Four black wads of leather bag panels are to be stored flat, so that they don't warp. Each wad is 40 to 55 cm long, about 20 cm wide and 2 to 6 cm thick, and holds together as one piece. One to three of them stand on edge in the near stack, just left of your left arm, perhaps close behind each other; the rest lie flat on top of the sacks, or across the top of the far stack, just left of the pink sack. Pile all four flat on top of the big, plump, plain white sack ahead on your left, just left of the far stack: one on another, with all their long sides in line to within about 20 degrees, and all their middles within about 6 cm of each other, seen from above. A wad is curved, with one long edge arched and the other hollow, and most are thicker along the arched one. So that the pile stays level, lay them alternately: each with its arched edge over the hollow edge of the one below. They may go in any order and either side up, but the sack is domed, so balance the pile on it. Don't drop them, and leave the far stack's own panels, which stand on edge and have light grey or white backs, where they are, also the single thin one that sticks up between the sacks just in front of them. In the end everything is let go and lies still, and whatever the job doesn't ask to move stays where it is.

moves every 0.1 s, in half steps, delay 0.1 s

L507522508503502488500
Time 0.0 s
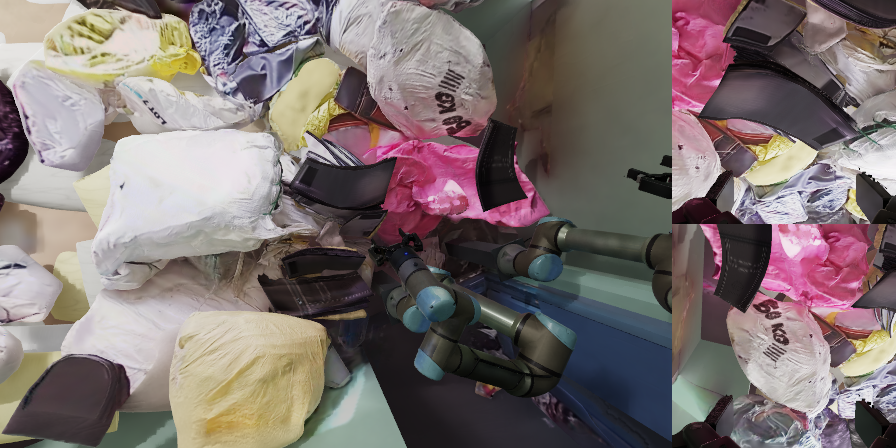C596 R695665277485588545405500468088 L564738233483588545405498467087

L513546517505504475500
L528574532513506454500
L539584541520508442500
L549572551529506434500
L553554556535502432500
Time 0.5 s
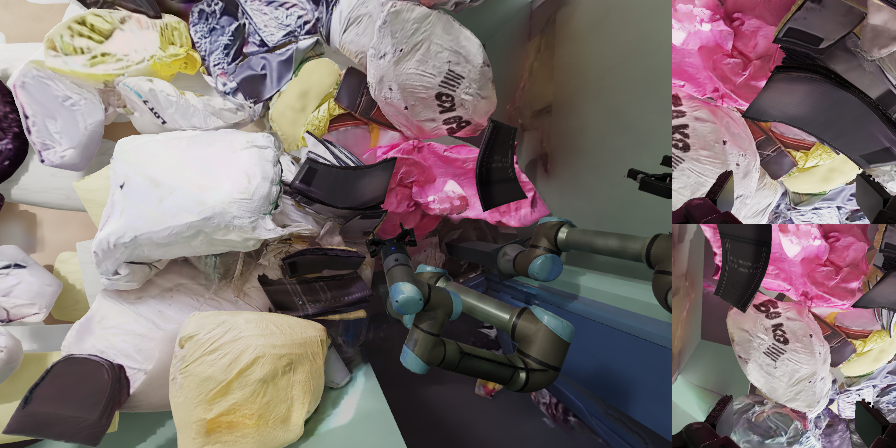C596 R695665277485588545405500468088 L569751239510584553408529473087

L549524559538496434500
L545508558540494435500
L531482558544488440500
L521470559546482441500
L504456558545474443500
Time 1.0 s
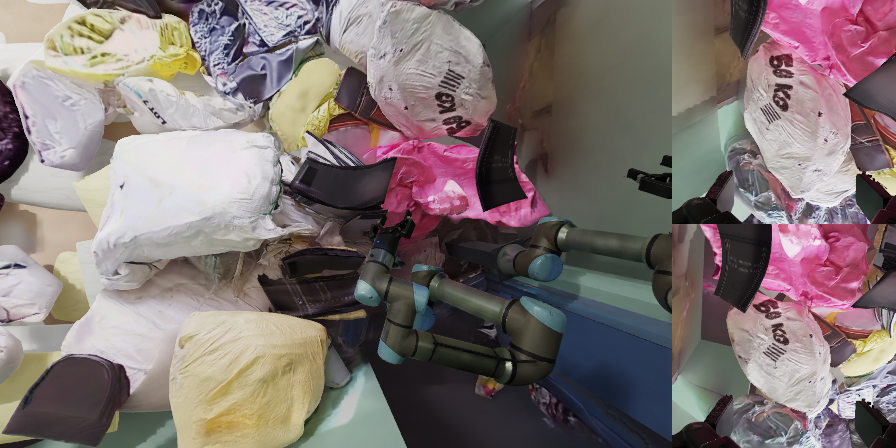C596 R695665277485588545405500468088 L580754252543549576437576487087

L492450558544470444500
L473450551540462447500
L460452549537456448500
L448470542527450449500
L441482538521446452500
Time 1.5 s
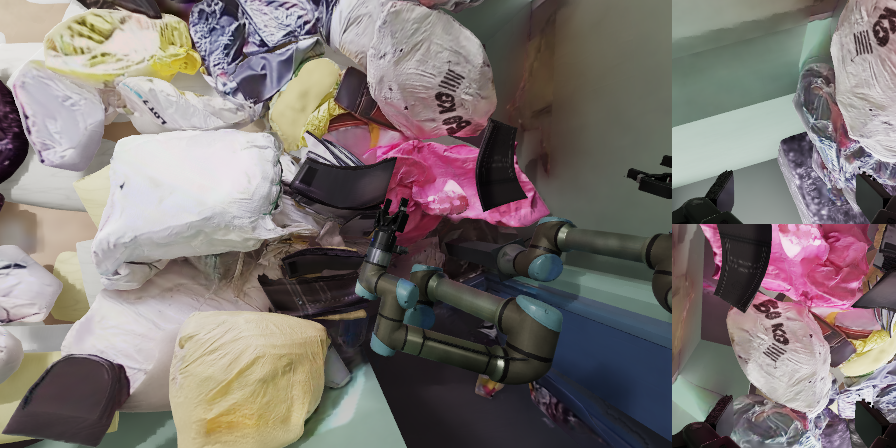C596 R695665277485588545405500468088 L575743265528503596477597504087

L438516527505440456500
L443538518496438459500
L460578502476440465500
L474600489464444470500
L497624468446454478500
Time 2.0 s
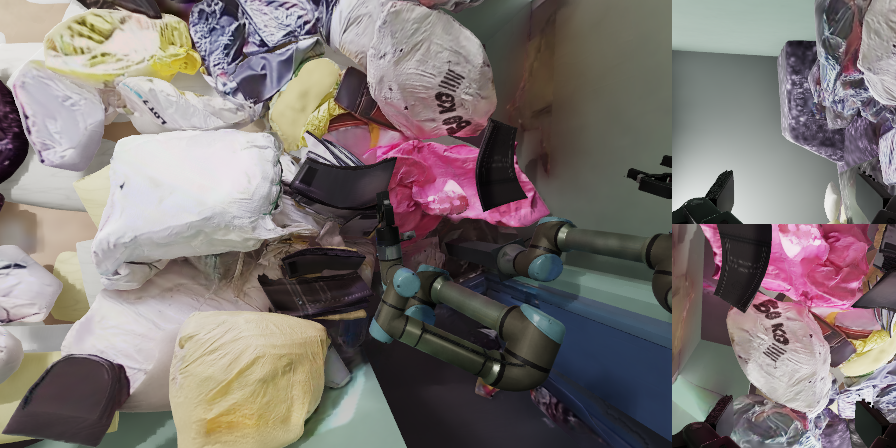C596 R695665277485588545405500468088 L563751269481503598508600498087

L513630454438460483500
L528628435429472491500
L537622424427480495500
L538608411426490501500
L539600405424494504500
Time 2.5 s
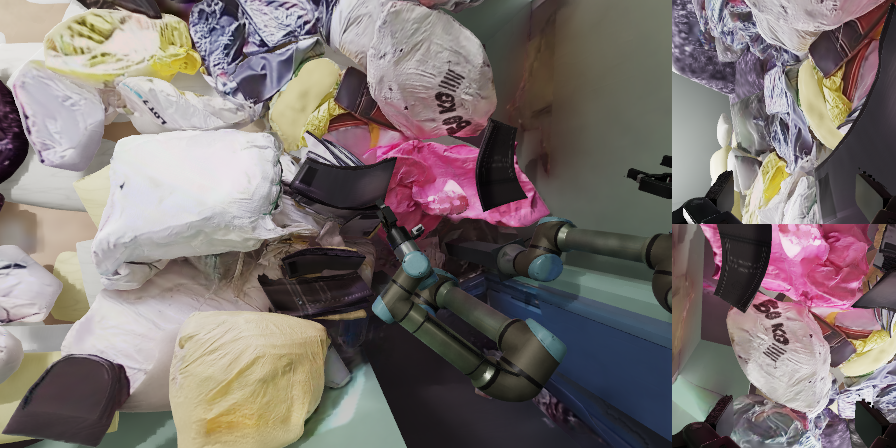C596 R695665277485588545405500468088 L568779256460552575523585453087

L532580396423502509500
L529570394423506509500
L519550395425510510500
L514540400426512512500
L502524404426516512500
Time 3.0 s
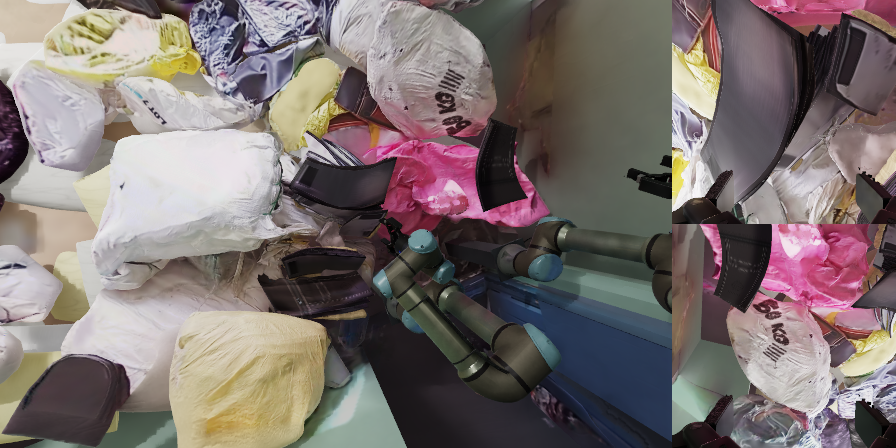C596 R695665277485588545405500468088 L574796232456583533517544412087

L497516410427518513500
L486502420427522513500
L482494427426524515500
L474486441429524514500
L472484453432524514500
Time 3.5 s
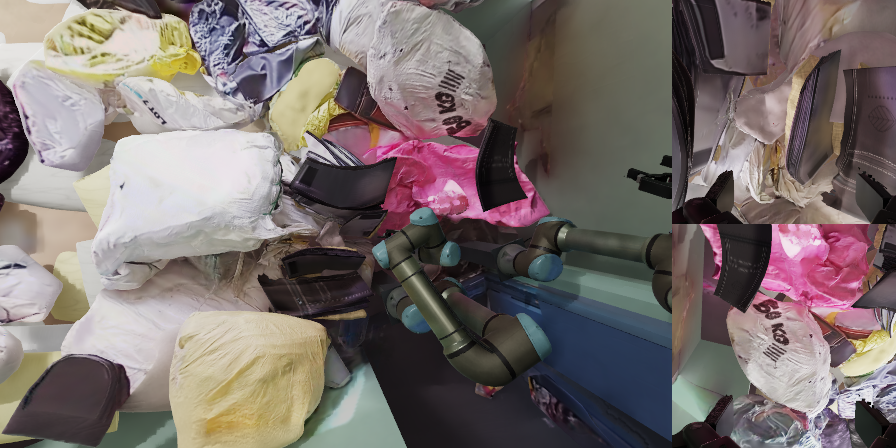C596 R695665277485588545405500468088 L572798213448585490500489401087

L475484472447520511500
L480486483460516509500
L490492494481508505500
L495498497492502502500
hold
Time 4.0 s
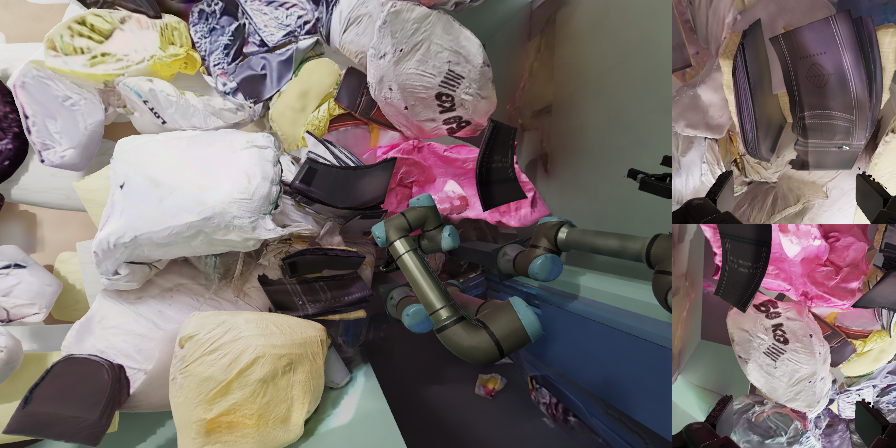C596 R695665277485588545405500468088 L568795207440574470490456411087

hold
hold
hold
L492520502496502502462
L485542503494504503462
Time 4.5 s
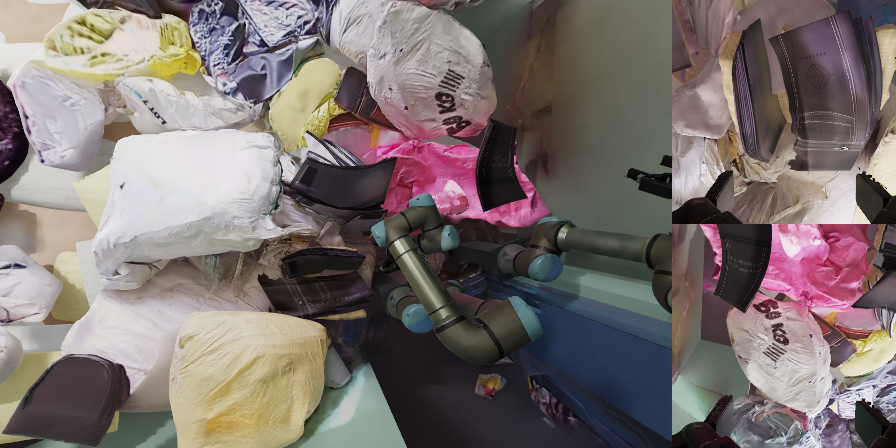C596 R695665277485588545405500468088 L568795207440574470491456411086

L470584504490508510464
L461610503489508515480
L454636503489510519495
L454642503491510520500
L458640501493508519500
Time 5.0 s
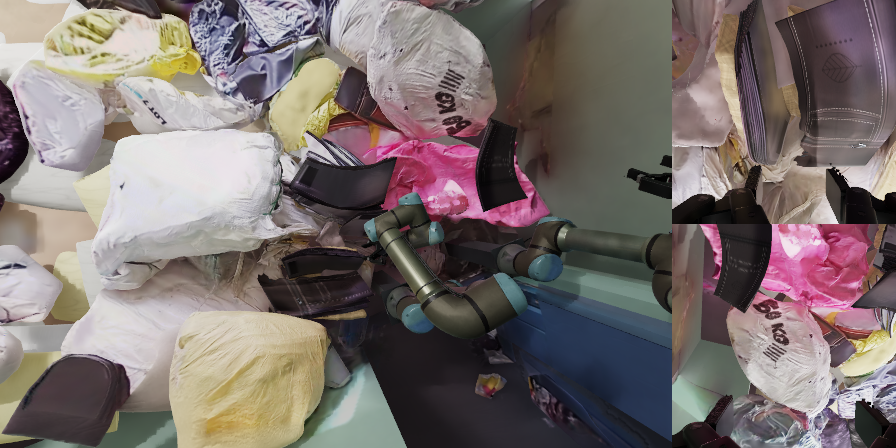C596 R695665277485588545405500468088 L560817208431565469490449415049

L462634498495506520500
L470602496498504515500
L479578497499502513500
L489536498500500507500
L496516500
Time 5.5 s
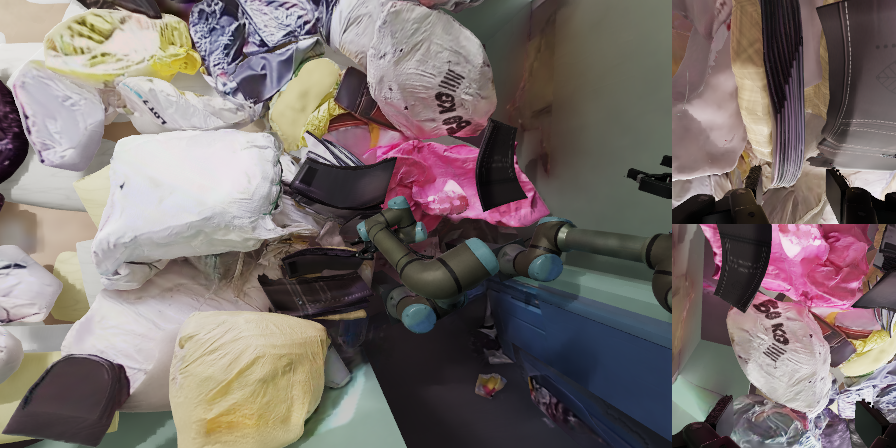C596 R695665277485588545405500468088 L553842208422555470494446416049

hold
hold
L485510494
L472520488502500501500
L454534480
L445538480
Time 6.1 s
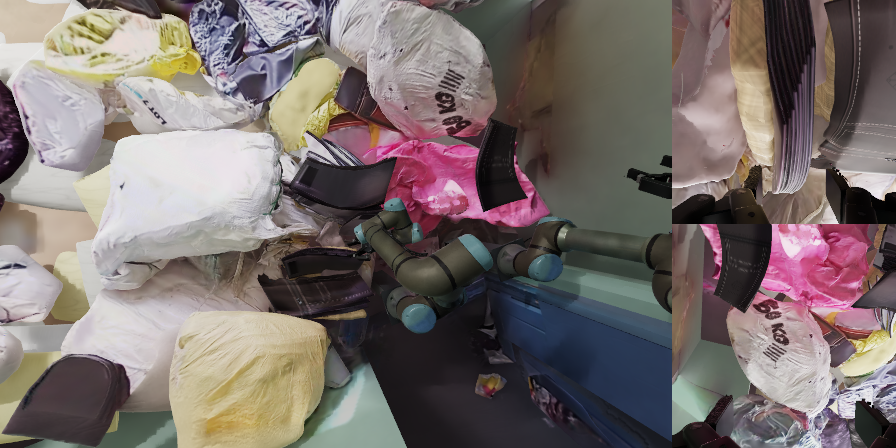C596 R695665277485588545405500468088 L549845207421554470495446416049

L443538479
L449534480
L462528485
L472522488
L487512495
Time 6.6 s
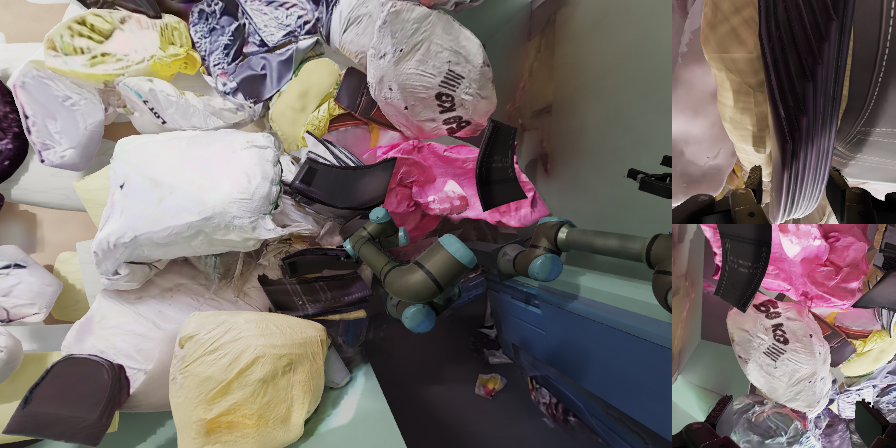C596 R695665277485588545405500468088 L538853203421554470495446416049

L495504497
hold
hold
L501502498501502498460
L501502498501502498460
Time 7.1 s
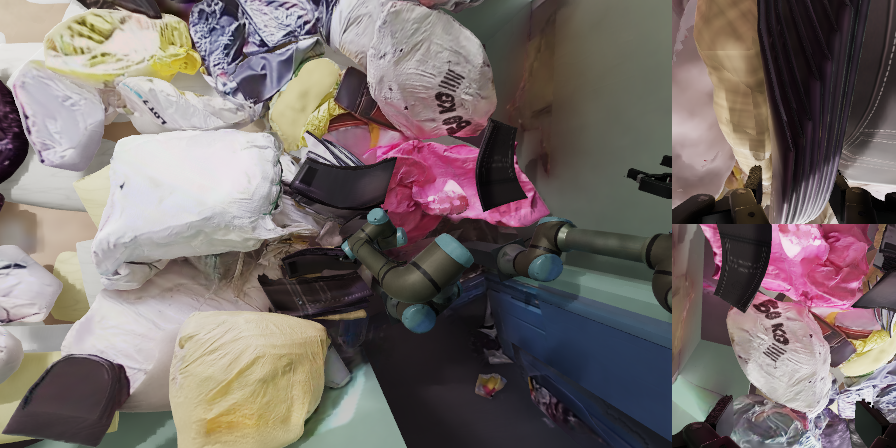C596 R695665277485588545405500468088 L537854202421554470495446416049

L500500500502500501460
L500500500500500500467
L500500500500500500469
L499500502500500500471
L500500500502500501471
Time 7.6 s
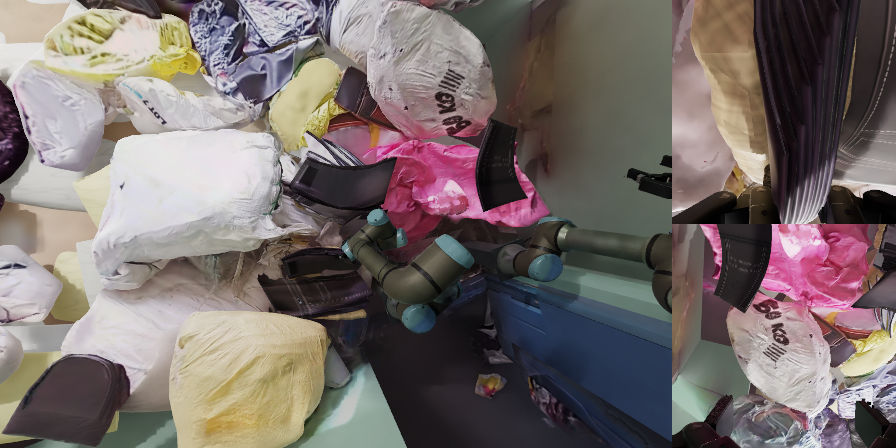C596 R695665277485588545405500468088 L537854202421555471494447416029

L500500500502500501471
hold
hold
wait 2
L506480510
L511462518
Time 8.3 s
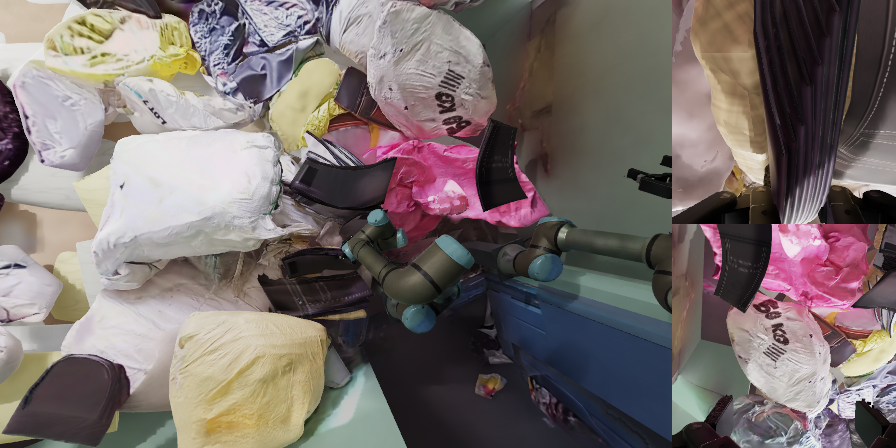C596 R695665277485588545405500468088 L537853202421555471494447415028

L516438528
L519432527
L522424529
L522424529
L529406538
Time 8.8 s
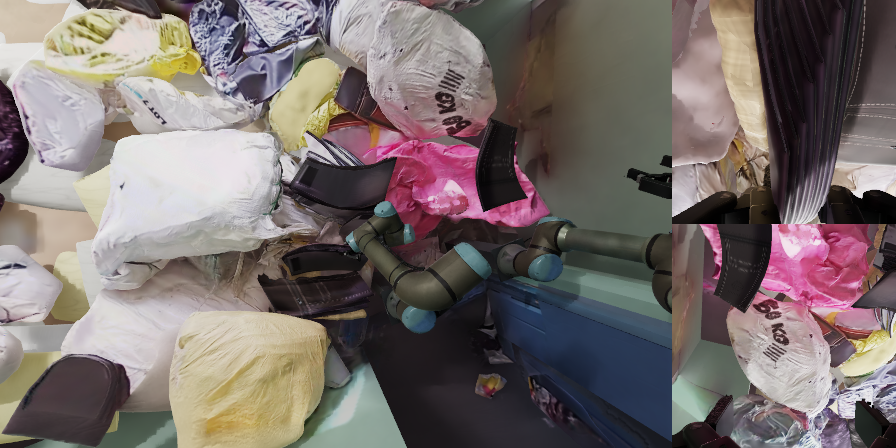C596 R695665277485588545405500468088 L541840208422555471494447415028

L535390543
L519366543491502499490
L498356538482502499490
L454356515466504494490
L429366496458506492490
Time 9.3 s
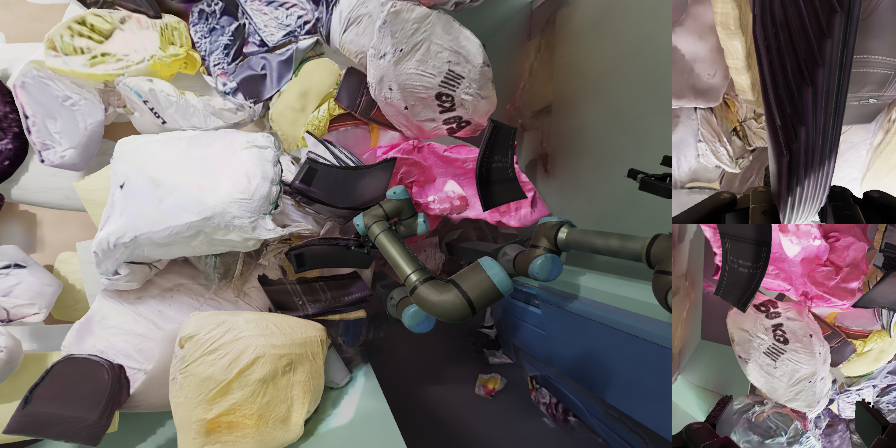C596 R695665277485588545405500468088 L544813217422554468492441419028

L400378472451508488490
L395384466452508486490
L383394467453508485490
L378400471455508486490
L369416491465512489490
